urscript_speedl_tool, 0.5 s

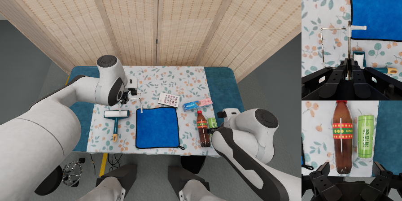R 366 710 100, 0 100 0, 100 0 2, 85. L -156 651 289, 0 100 0, 7 0 -100, 6. Camera 863, -2 92 39, 100 2 0

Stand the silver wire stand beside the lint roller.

speedl(in_tool([0.000, 0.000, 0.000, 0.00, 0.00, 0.00]), a=5) # right
rq_move(1) # right
speedl(in_tool([-0.194, -0.131, 0.071, 0.00, 0.00, 0.07]), a=5) # left
rq_move(255) # left
